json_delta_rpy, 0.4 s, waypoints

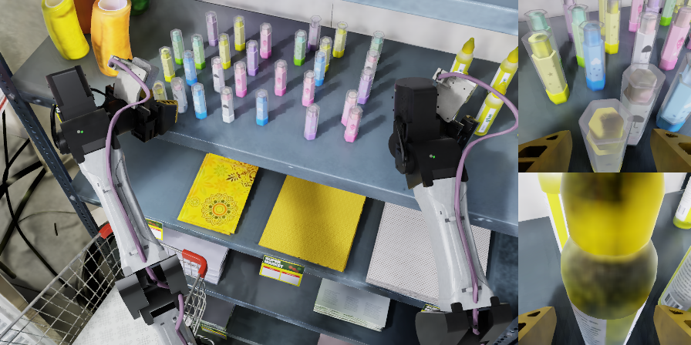R 467 -163 421, 82 -45 -35, -47 -88 2, 65. L 370 354 430, 85 -39 -35, -41 -91 2, 52. Camera -223 32 1124, 56 13 -82, 23 -97 0

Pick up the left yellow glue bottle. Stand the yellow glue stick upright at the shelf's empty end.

{"right": {"position": {"x": 2.1, "y": -3.4, "z": -2.8}, "rotation": {"roll": 0.4, "pitch": 0.4, "yaw": 0.1}, "grip": 0.22}, "left": {"position": {"x": 1.7, "y": 2.8, "z": -1.1}, "rotation": {"roll": 0.3, "pitch": 0.0, "yaw": 0.8}, "grip": 0.14}}
